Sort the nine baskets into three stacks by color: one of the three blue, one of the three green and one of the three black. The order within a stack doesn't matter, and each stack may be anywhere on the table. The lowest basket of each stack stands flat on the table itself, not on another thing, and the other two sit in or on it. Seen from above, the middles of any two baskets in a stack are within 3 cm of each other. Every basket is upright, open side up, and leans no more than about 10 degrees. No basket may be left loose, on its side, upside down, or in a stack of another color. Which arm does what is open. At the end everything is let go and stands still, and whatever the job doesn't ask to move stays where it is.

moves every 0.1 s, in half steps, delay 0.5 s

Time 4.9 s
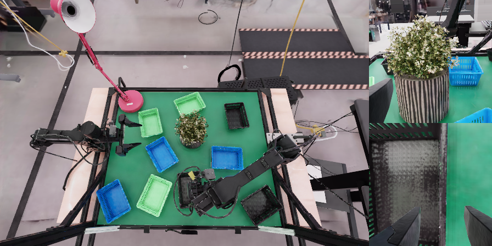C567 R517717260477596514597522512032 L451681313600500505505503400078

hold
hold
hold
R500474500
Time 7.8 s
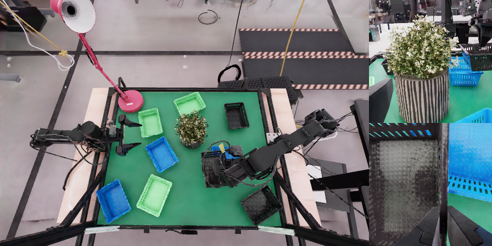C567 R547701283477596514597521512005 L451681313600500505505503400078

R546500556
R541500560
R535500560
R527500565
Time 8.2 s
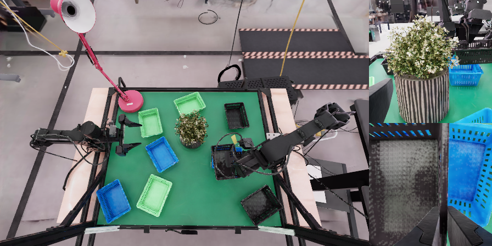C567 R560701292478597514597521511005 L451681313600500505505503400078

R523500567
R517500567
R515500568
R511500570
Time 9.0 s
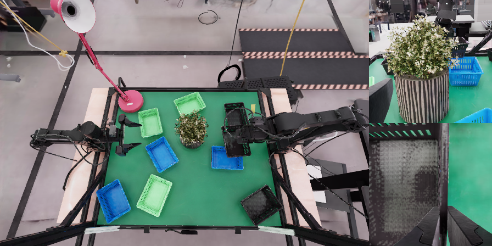C567 R571701318478597513597521511005 L451681313600500505505503400078

R511500570
R513500569
R515502568
R521506565
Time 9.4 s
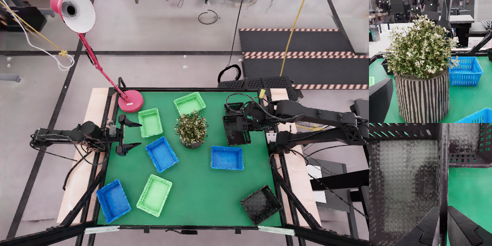C567 R573701331478597513597520511005 L451681313600500505505503400078

R525508561
R517506537
R509520519
R506534512
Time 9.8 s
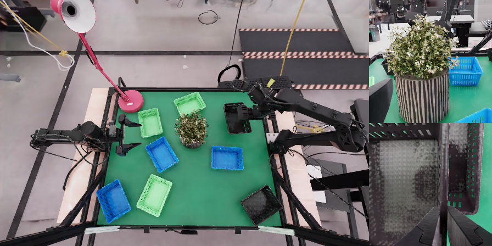C567 R577702346478597513597521510005 L451681313600500505505503400078

R507536510
R504528505
R500522503
R500522500
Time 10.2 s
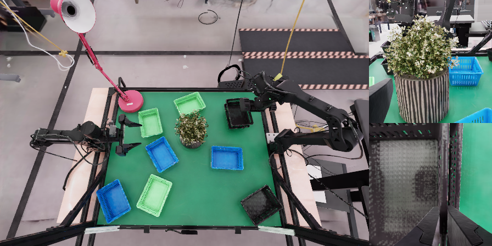C567 R580705353478597513597521510005 L451681313600500505505503400078

R501518498
R498512499
R498508499
R500508500
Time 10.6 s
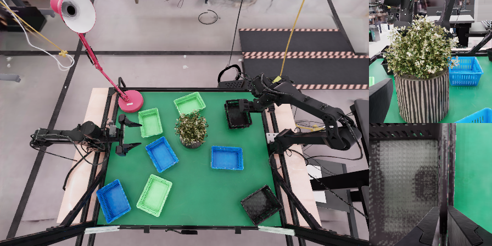C567 R581710354478597513597521510005 L451681313600500505505503400078

R500510500
R500510500
R500510500
R500506500
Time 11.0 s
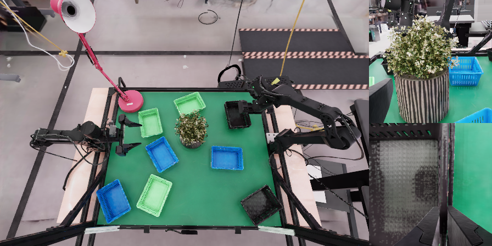C567 R581713354478597513597521511005 L451681313600500505505503400078

hold
hold
hold
R500500500499502502516
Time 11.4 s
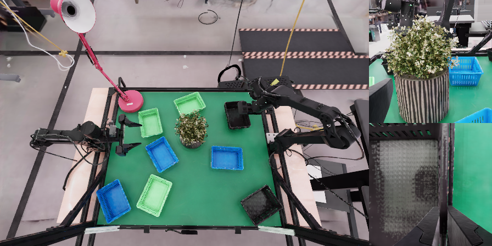C567 R581715354478597513597521510005 L451681313600500505505503400078

R500500500499502502516
R500500500500500500513
hold
hold
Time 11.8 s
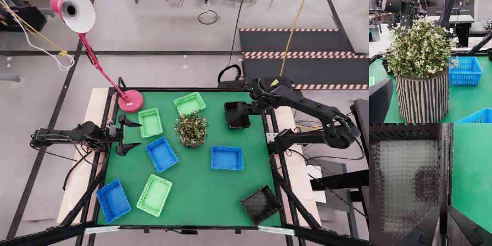C567 R581715354478597513597521510006 L451681313600500505505503400078

hold
hold
R505476494
R510454490
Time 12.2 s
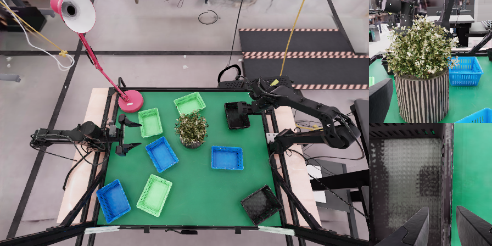C567 R581715354477597513597522510020 L451681313600500505505503400078

R499454467501492498511
R490468446501486496511
R480480436503476492507
R480488436507468490500
R477492433510462490500
R477494433509464492500
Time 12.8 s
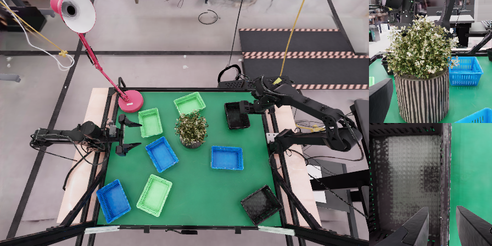C567 R581708351477597512597521512024 L451681313600500505505503400078

R477496433509464492500
R477496433509464492500
R476496435510462493500
R476498435512462494500
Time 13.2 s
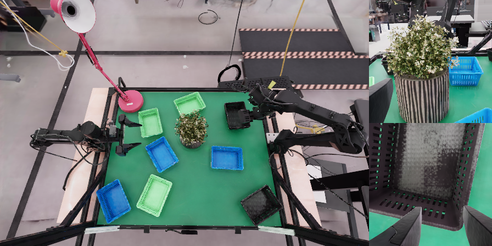C567 R577705338481597512593515533030 L451681313600500505505503400078

R474500434512462494500
R474500434512462494500
R473500435511464495500
R473502435512462497500
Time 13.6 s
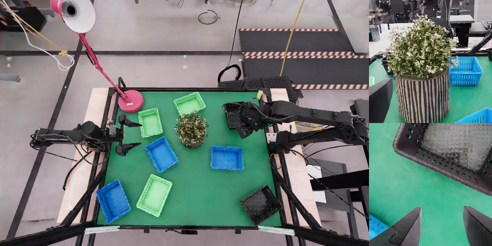C567 R572705323483598514581506559030 L451681313600500505505503400078

R473504435512462497500
R471504434514462498500
R470506436513464499500
R470506436513462499500
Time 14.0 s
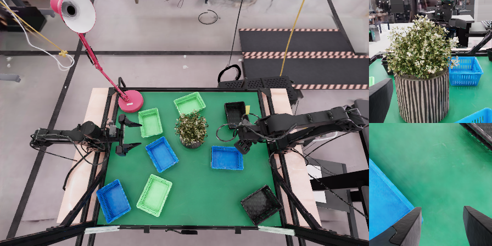C567 R567705311483597517565498576030 L451681313600500505505503400078

R471506439512464501500
R473506445512466501500
R481506461507476500500
R483506470506482502500
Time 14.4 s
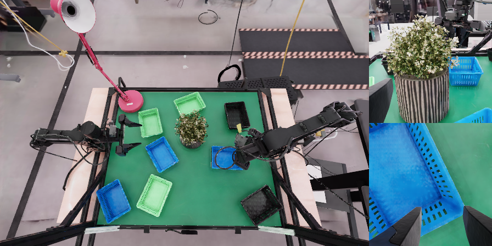C567 R561706297479596521541489591030 L451681313600500505505503400078

R485506474506484502500
R486506475504484501500
R490504480504486501500
R491504486503490502500
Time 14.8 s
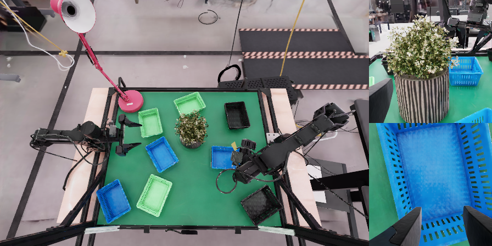C567 R556707287475594522521483596030 L451681313600500505505503400078

R493504490502492501500
R494504491503494500500
R494504491503494500500
R494504491502494501500
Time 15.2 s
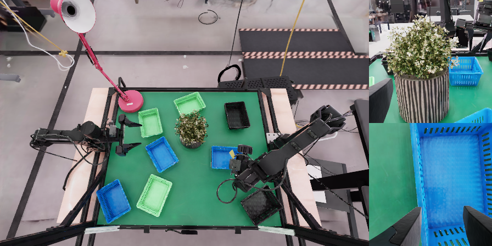C567 R554709283472593522512480597030 L451681313600500505505503400078

R493504492502494501500
R493506492502494501500
R496504495
R498500499
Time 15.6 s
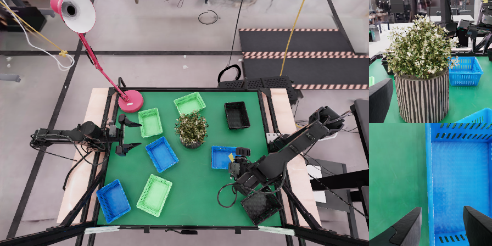C567 R553709281470593522508479597030 L451681313600500505505503400078

hold
hold
hold
hold
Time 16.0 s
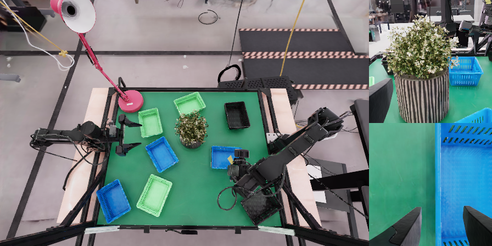C567 R551710280469593522505479598030 L451681313600500505505503400078

R495518504
R487538508501502498500
R486542509
R487538508
R491530508
R492524507
R498514503500500500470
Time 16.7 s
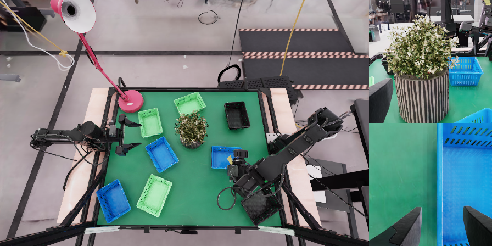C567 R550713280469592523506478597030 L451681313600500505505503400078

R500506500500500500470
R500502500500500500482
R500500500500500500495
R500500500500500500495
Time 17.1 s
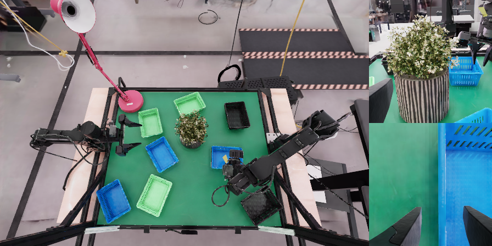C567 R548719282470593523506478597030 L451681313600500505505503400078

R500500500500500500495
R500474500
R500446500
R498426499
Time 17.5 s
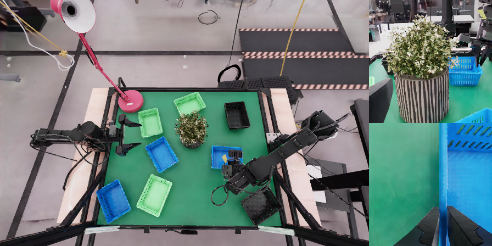C567 R548720282470592523506478597006 L451681313600500505505503400078

R502424501
R500452500
R500482500
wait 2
R490488483500494500495
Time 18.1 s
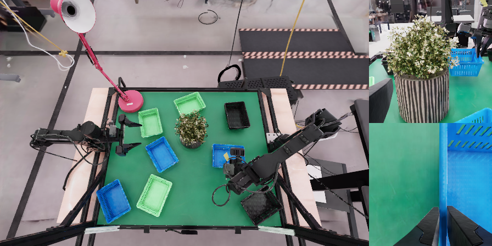C567 R548708282470592523506478597006 L451681313600500505505503400078

R480474466500488500495
R472476447500484500495
R468486439500482500495
R466494435500482500495
R466494435500484500495
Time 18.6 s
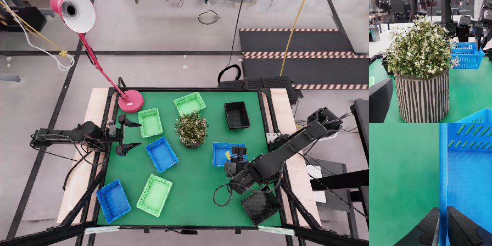C567 R547704280469592522504478597006 L451681313600500505505503400078

R466498435500484500495
R466500435500482500495
R465506437500482500495
R465508437500484500495
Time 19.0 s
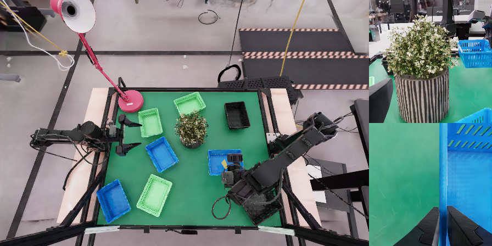C567 R540702268467592519492478597006 L451681313600500505505503400078

R468520439500484500495
R470528443499484502495
R482520467500490500495
R488526479500492500495
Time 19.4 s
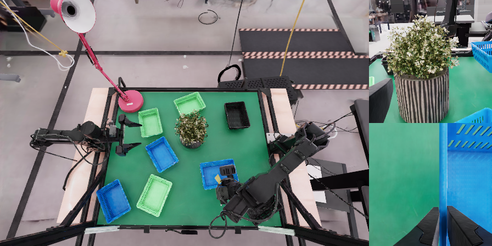C567 R534702257465592515482477596006 L451681313600500505505503400078

R491534481500490500495
R491540481500490500495
R494522491
R498518496
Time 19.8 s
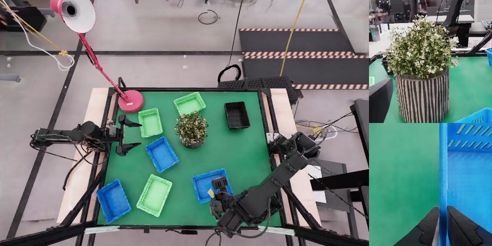C567 R529707247464592512472477593006 L451681313600500505505503400078

R498520499
R500522497
R501518498
R501512498
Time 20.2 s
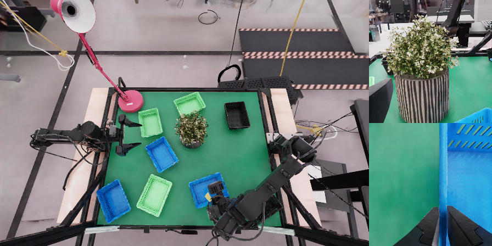C567 R527713244463592510468477592006 L451681313600500505505503400078

R500510500
R500510500
R500510500
R502512501
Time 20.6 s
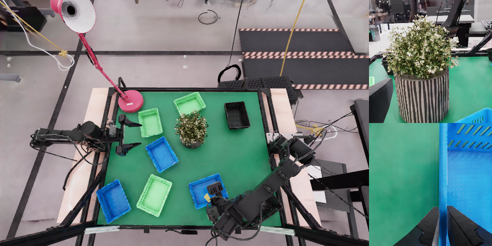C567 R527716244463592510468477592006 L451681313600500505505503400078

R503512500
R500508500
hold
hold
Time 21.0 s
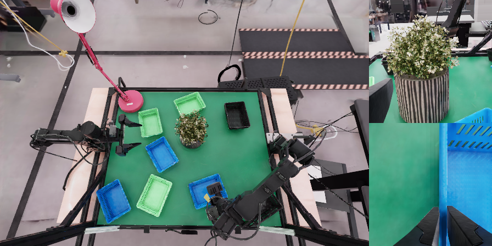C567 R527718244463592510468478592006 L451681313600500505505503400078

hold
hold
hold
R500500500500498500515
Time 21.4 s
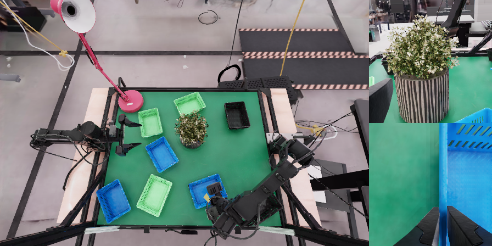C567 R527720244463592510468477592006 L451681313600500505505503400078

R500500500500498500515
R502500501500498500513
hold
hold
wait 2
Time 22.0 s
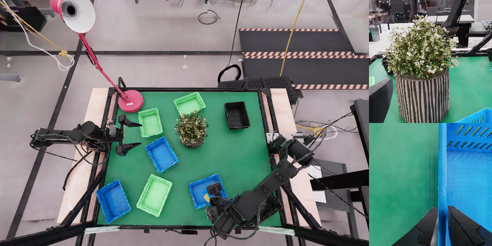C567 R527720244463592510467477592018 L451681313600500505505503400078

R511478498
R522458497
R540454502494498498511
R553462512491498496511
R563476519488494493507
R566480519485492494500
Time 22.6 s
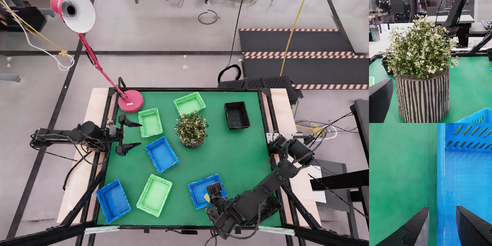C567 R527718244463592509467478592020 L451681313600500505505503400078

R566488521483492493500
R566490521483492493500
R566492521482492494500
R569494521485492494500
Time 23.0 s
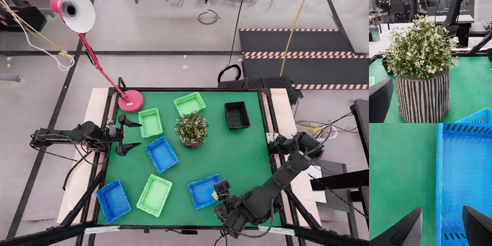C567 R539710246466594502464485592030 L451681313600500505505503400078

R569496521485494494500
R568498523483494493500
R566502521484492491500
R559502518486492492500
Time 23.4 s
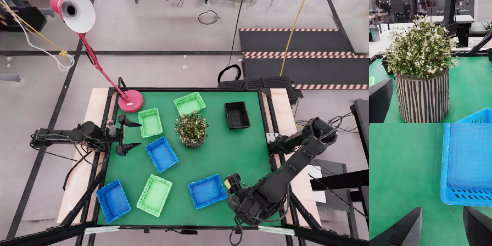C567 R553707250470595489459498591030 L451681313600500505505503400078

R542500511491496496500
R533504509492496497500
R528506509492496497500
R527508507494498495500
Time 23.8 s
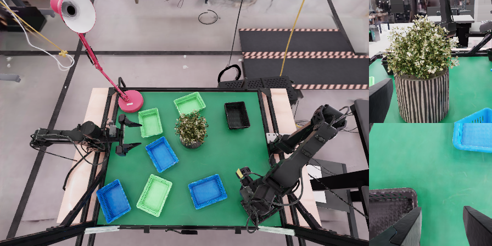C567 R566707254476594477455510589030 L451681313600500505505503400078

R521504505495498496500
R518504506
R513504502497498498500
R512506501
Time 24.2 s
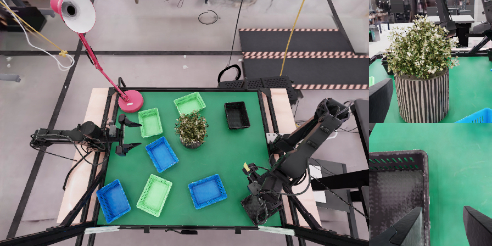C567 R572708256479594472453515587030 L451681313600500505505503400078

R509506502
R507506500497500500500
R507506500
R507506500497498498500
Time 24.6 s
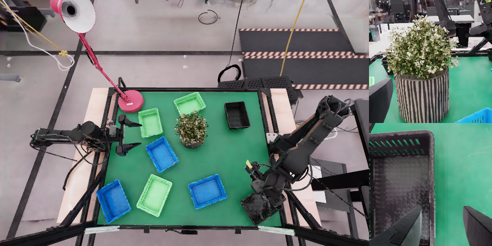C567 R576708257481593469452518586030 L451681313600500505505503400078

R504504501
hold
hold
hold
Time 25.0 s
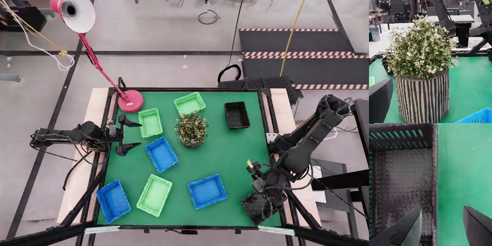C567 R578710257482593468451520585030 L451681313600500505505503400078

hold
R498518493
R493534482
R491540481
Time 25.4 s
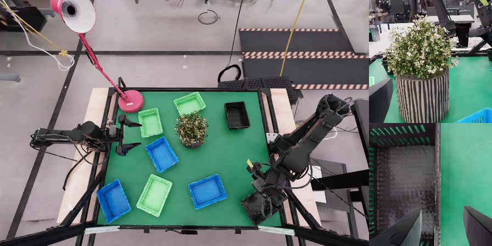C567 R578711257483593467451521585030 L451681313600500505505503400078

R491536486
R494530491
R496524492
R496512495499502502470
R498504499499502502470
R499500502502502501482
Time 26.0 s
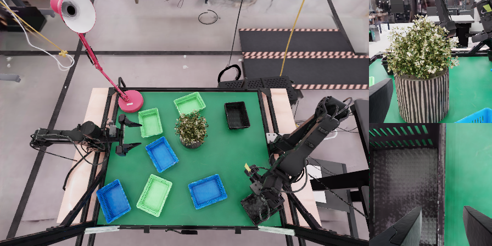C567 R577717254483593466451521584030 L451681313600500505505503400078

hold
hold
hold
R500474500
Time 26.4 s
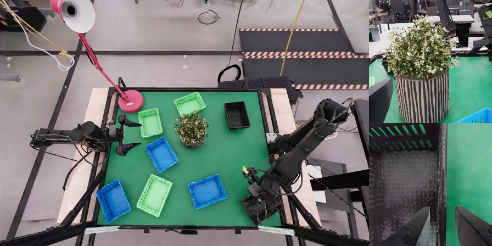C567 R576720253482592466451521585005 L451681313600500505505503400078

R498446499
R500426497
R498422499
R500452500
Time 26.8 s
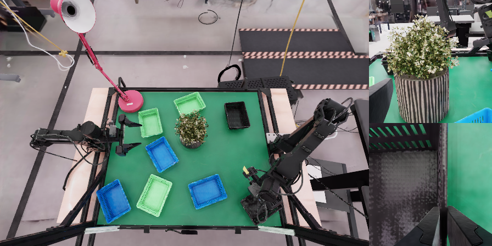C567 R576720253482593467451521585005 L451680313600500505505503400078

R500482500
hold
hold
hold
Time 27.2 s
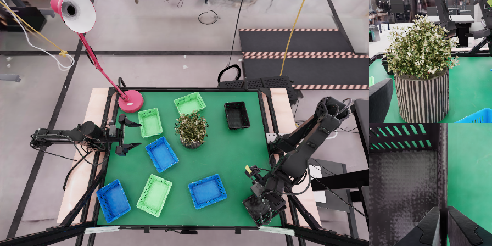C567 R576706253482593467452521585005 L451680313600500505505503400078

R488482506500512500496
R476464512500526500496
R477462535500536500496
R484470555500540500496
R493482567500540500496
R499490569500540500496
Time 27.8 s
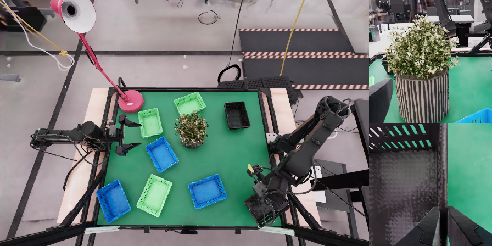C567 R575703254480593468456521587005 L451680313600500505505503400078

R502496571500540500496
R504498572501540498496
R505498571500538500496
R506500569500538500496
